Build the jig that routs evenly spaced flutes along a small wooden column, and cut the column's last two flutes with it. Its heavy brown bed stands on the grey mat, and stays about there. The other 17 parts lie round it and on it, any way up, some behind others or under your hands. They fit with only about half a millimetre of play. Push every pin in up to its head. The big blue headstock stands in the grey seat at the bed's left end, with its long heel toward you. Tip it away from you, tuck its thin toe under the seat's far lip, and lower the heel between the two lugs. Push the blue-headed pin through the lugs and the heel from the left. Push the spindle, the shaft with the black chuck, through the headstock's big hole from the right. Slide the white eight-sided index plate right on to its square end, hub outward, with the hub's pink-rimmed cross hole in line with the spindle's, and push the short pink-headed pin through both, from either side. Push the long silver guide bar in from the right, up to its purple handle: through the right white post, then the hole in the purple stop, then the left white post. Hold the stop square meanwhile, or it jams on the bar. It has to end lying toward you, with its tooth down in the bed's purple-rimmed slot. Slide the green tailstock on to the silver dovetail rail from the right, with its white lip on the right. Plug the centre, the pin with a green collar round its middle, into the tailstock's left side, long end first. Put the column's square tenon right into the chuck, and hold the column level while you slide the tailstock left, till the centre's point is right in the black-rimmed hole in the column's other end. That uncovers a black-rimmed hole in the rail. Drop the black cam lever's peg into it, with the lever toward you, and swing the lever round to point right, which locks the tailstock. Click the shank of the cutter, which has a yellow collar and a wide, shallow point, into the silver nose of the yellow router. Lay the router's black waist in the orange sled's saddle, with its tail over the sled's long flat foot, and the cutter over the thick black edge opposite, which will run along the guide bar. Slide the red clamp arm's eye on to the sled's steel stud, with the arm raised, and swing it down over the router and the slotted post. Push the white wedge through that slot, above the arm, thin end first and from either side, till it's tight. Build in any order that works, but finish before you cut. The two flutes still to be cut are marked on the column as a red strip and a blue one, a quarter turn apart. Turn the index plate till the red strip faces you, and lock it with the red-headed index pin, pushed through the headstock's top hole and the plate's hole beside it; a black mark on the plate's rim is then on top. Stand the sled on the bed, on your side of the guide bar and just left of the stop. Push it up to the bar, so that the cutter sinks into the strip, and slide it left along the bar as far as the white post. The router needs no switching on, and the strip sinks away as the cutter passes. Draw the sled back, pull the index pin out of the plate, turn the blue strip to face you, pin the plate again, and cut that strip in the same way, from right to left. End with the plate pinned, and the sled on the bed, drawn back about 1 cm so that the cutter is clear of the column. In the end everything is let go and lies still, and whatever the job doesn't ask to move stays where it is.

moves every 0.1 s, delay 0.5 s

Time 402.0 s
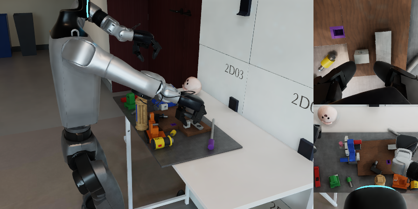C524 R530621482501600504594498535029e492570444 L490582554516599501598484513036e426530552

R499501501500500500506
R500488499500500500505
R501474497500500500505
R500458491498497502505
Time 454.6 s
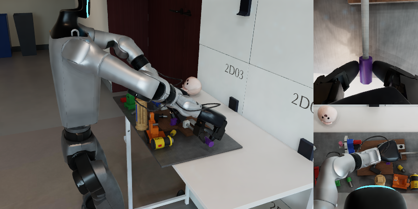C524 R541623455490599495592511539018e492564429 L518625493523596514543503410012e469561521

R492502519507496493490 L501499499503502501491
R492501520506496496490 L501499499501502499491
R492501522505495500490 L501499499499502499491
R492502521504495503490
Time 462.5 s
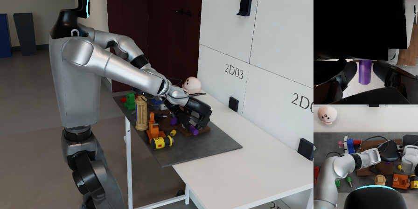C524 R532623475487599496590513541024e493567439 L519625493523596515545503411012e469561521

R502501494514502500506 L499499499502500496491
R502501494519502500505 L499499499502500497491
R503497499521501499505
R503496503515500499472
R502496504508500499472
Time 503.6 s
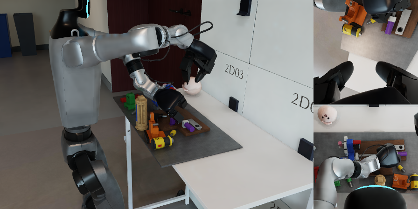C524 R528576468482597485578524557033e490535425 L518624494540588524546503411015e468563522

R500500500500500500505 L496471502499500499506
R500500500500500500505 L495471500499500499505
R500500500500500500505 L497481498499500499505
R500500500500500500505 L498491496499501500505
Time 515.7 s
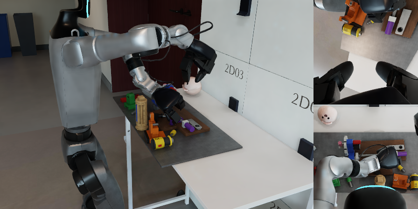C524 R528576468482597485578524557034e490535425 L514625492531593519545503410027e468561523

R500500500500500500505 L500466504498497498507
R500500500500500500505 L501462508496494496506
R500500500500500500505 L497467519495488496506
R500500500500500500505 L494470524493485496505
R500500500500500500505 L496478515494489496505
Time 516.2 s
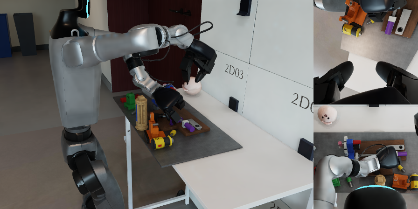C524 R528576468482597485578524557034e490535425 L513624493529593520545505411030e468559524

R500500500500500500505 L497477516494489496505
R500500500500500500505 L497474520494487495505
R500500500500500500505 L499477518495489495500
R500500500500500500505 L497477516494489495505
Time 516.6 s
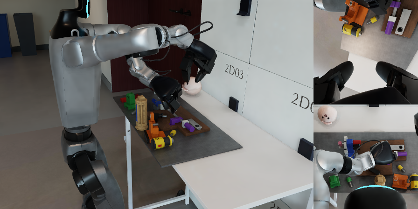C524 R528576468482597485578524557034e490535425 L511615500526594521555503416032e467552531

R500500500500500500505 L496475520494487495500
R500500500500500500505 L499476518495488495500
R500500500500500500505 L498476516495489495500
R500500500500500500505 L497474520494487495500
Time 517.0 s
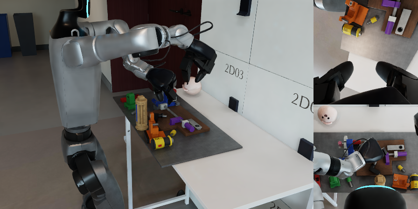C524 R528576468482597485578524557034e490535425 L507610509522596519569499428033e462548538

R500500500500500500505 L499477520496489494500
R500500500500500500505 L498477518495489495505
R500500500500500500505 L497475521494487495500
R500500500500500500505 L499477519496489495500
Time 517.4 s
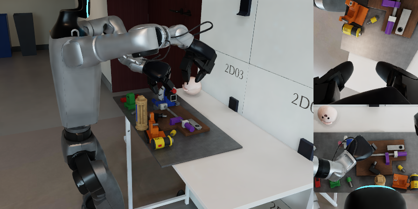C524 R528576468482597485578524557034e490535425 L503606516518597516580495440033e456545544

R500500500500500500505 L498478517496489495500
R500500500500500500505 L497476522495487495500
R500500500500500500505 L499477520496489495500
R500500500500500500505 L499477519496489495500
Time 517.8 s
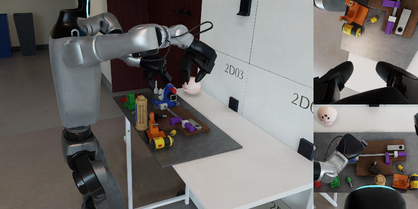C524 R528576468482597485578524557034e490535425 L500601525516598513589492455033e449543548

R500500500500500500505 L497476522495487496500
R500500500500500500505 L498478520496489495500
R500500500500500500505 L499479517497490496500
R500500500500500500505 L499480517497491496500
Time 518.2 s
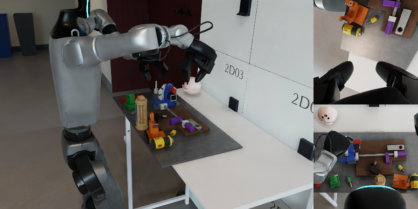C524 R528576468482597485578524557034e490535425 L496595536514599510596489475034e440540552

R500500500500500500505 L499478521497489495500
R500500500500500500505 L502483513498494495500
R500500500500500500505 L504484511500495496500
R500500500500500500505 L504484511500495496500
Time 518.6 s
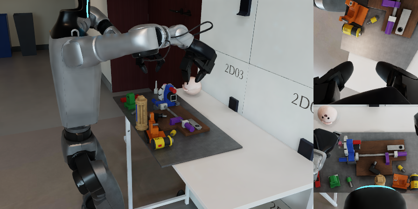C524 R528576468482597485578524557034e490535425 L493591542513599506599488489034e433537553

R500500500500500500505 L503484512500494495500
R500500500500500500505 L504485511500495495500
L505486509501496495500
L505486508501497496500
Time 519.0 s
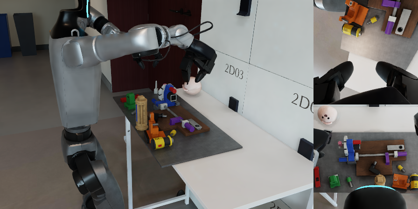C524 R528576468482597485578524557034e490535425 L490588547512599502599488501034e428536554

L504486508501497496500
L505485509501497495500
L506487507502498495500
L507488505502499495500
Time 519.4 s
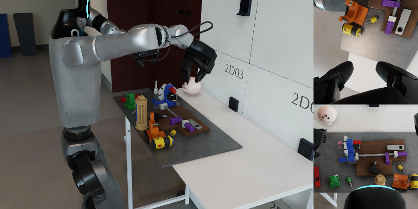C524 R528576468482597485578524557034e490535425 L489586551512599500599488508034e426535554

L507489503503500496500
L507489502503500496500
L507489502503500495500
L507490502503500495500
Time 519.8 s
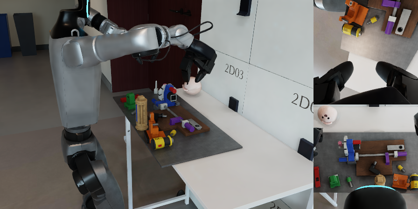C524 R528576468482597485578524557034e490535425 L488585553512599499599488512034e424535553

L506492501502501496500
L504495501
L503497501
L502498500
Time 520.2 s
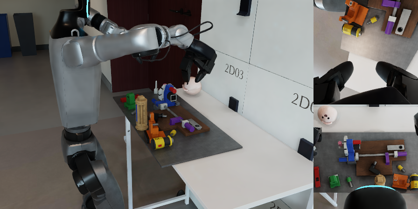C524 R528576468482597485578524557034e490535425 L488584554512599499598488514034e424535553

hold
hold
hold
hold
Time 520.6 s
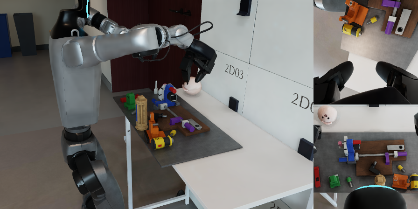C524 R528576468482597485578524557034e490535425 L490582554515599501598485513034e424535553

R500506513499492497506
R500512527497485495506
R499517536496480492508
R500518536496480492508
R498518535497479492509
R497517536498479492508
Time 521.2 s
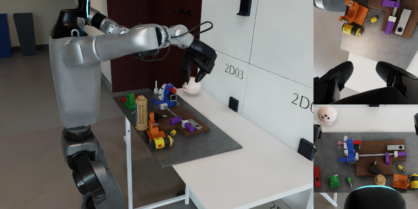C524 R528576469483597484578523558034e491536427 L490582554516599501598484512034e424535553

R498510522499486495507
R495511522499487495508
R493513526499485495507
R493512522499487496507
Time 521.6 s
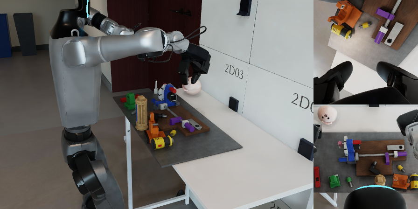C524 R527582481494597478564521574036e494538432 L490582554516599501598484512034e424535553

R492511522500486496508
R488513525500484496508
R488512523500486497507
R486512523500486497508
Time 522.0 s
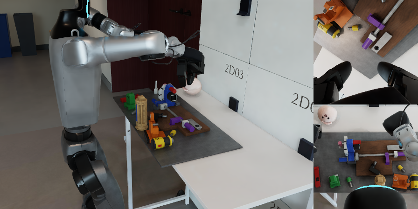C524 R524588492506597476547518586040e496541439 L490582554516599501598484512034e424535553

R484513525501485497507
R484512522501486497507
R483512521501486497508
R480513523501484497507
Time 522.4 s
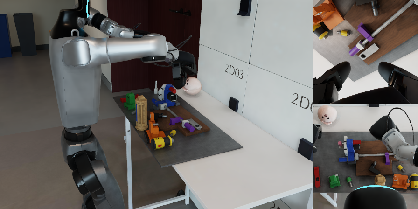C524 R520592501514597478531517593042e496545445 L490582554516599501598484512034e424535553

R480512521501485498507
R479511520502485498508
R476512521502485499507
R476511520502485499507
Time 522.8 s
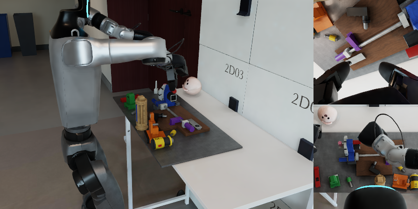C524 R514596508519596481518515597044e496547450 L490582554516599501598484512034e424535553

R475511519502485499508
R472511519502484499507
R473510517502486500506
R472509516502486500506
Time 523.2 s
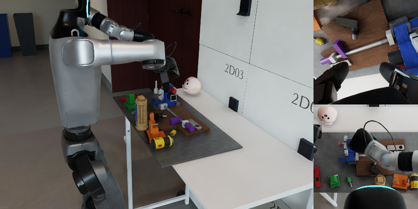C524 R507601516524596487500513599046e495550454 L490582554516599501598484512034e424535553

R469510516503485500506
R470509515503485500505
R470509513503486500505
R469508512503486500505
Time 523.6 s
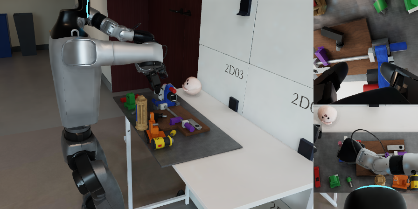C524 R497604523526596495481510598049e493553460 L490582554516599501598484512034e424535553

R469508512502486500505
R481505507501491500505
R484505505501493501505
R485504505501494501505
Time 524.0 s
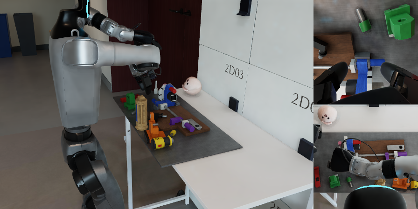C524 R486607529527596503465507593049e491556464 L490582554516599501598484512034e424535553

R483505505501493501505
R486504504501494500505
R488504503501495501505
R489503503500496501505
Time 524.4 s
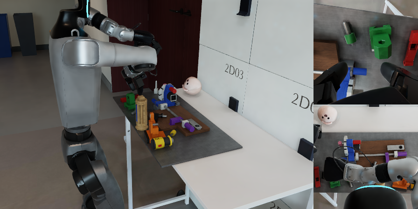C524 R477609533526596509452504588049e489557468 L490582554516599501598484512034e424535553

R490503502500496501505
R491503502500496500505
R491503502500496500505
R492503501500497501505
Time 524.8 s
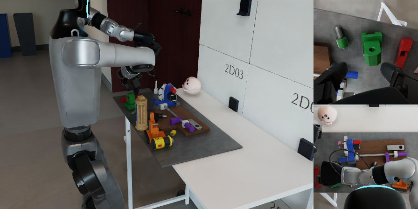C524 R472610535525596513446502584049e487559470 L490582554516599501598484512034e424535553

R495502500500498501505
R497502499500499501505
R498502499499499501505
R498502499499499501505
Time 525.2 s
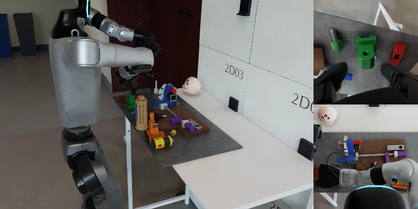C524 R470611536524596515443502582049e486559471 L490582554516599501598484512034e424535553

R498502499499500500505
R498501499500500500505
R499501499500500500505
R499501499500500501505
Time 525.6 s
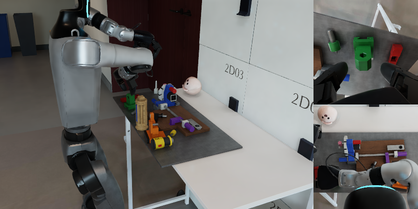C524 R469611537523596516441501581049e486559472 L490582554516599501598484512034e424535553

R499500499500500501505
R500500500500500501505
R500500500500500500505
R500500500500500500505
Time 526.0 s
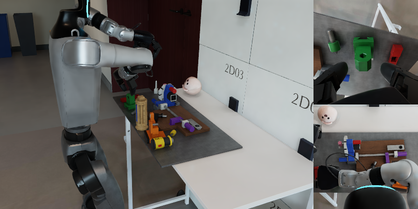C524 R468611537524596516441501581049e485560472 L490582554516599501598484512034e424535553

R500499500500500500505
R500499501500500500505
R502508501500501500505
R504514502500501500505
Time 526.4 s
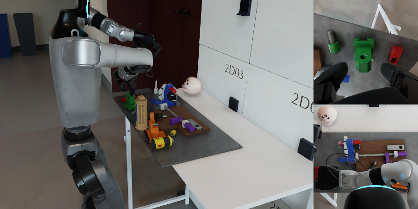C524 R468612536523596516441501580049e486560472 L490582554516599501598484512034e424535553

R504515501500500500505
R505513501500500500505
R503512500500499500505
R503512500500499499505
R502510500499499499505
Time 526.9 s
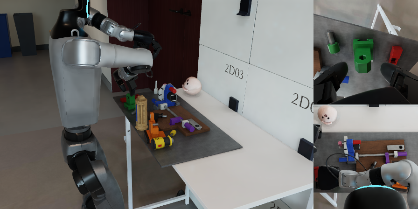C524 R468613537522596516441500581049e485561472 L490582554516599501598484512034e424535553

R502509500499499499505
R502509500500499499505
R502509500500500499505
R503508500500500499505
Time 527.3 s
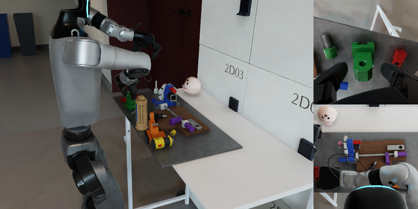C524 R469617537521596516442500581049e484563472 L490582554516599501598484512034e424535553

R502505500500499499488
R500503499500498499488
R499502499499499499492
R498502499499499499495
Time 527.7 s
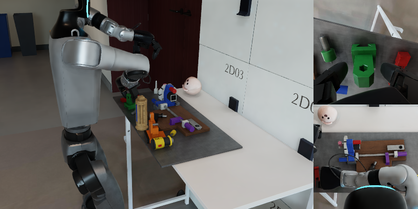C524 R470620537522596516442500581049e483565473 L490582554516599501598484512034e424535553

hold
hold
hold
R500501500500499500460
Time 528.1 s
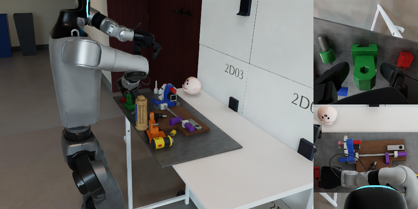C524 R471621537522596516442500581043e482566473 L490582554516599501598484512034e424535553

R500500500500500500460
R500500500500500500471
R500500500500500500477
R500500500500500500477
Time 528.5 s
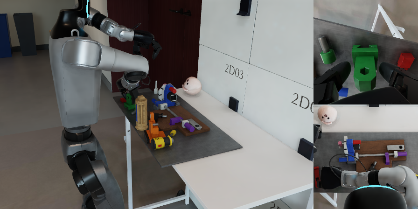C524 R471621537522596515442500581042e482566473 L490582554516599501598484512034e424535553

R500500500500500500477
hold
hold
hold
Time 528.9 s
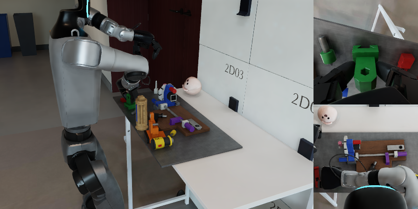C524 R471622537522596515441501581026e482565473 L490582554516599501598484512034e424535553

hold
R500488500
R500477500
R508462493501507501490
R516454485501514502490
R523449477501521502490
R522447475502522503490
R512464485502515502490
R503480495502506502490
R497493502
